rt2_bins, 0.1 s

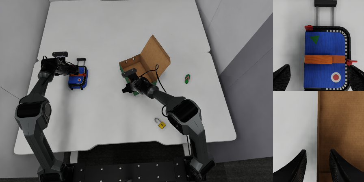R 440 -27 68, 45 21 -87, 41 -91 -1, 30. L 529 323 108, 41 -1 -91, -3 -100 0, 82. Camera -21 -36 939, 44 -2 -90, -5 -100 -1

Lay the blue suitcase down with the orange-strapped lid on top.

0 125 126 133 128 128 128 178 128 128 128 128 128 128 46
